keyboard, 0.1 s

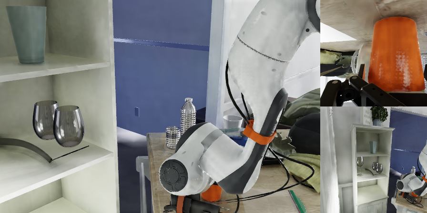R 159 479 889, 39 44 81, -90 0 43, 89. Camera 544, 0 27 96, 100 0 0

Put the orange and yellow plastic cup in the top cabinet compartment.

> a1 f1 x4
